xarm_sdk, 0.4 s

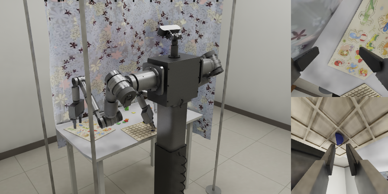R 197 -24 27, -30 -27 -91, 67 -74 0, 18. L 467 428 100, 3 2 -100, 65 -76 0, 80. Camera -1029 1088 868, 72 -61 -34, -64 -76 0
right.set_servo_cartesian([196.5, -24.1, 27.0, 179.9, 23.9, 42.2])
right.set_gripper_position(195)
left.set_servo_cartesian([466.8, 428.0, 99.7, 180.0, -2.0, 40.5])
left.set_gripper_position(850)

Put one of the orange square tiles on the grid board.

right.set_servo_cartesian([213.5, -35.2, 52.5, 190.3, 21.2, 68.6])
right.set_gripper_position(370)
left.set_servo_cartesian([466.8, 428.0, 99.5, 180.0, -2.0, 40.5])
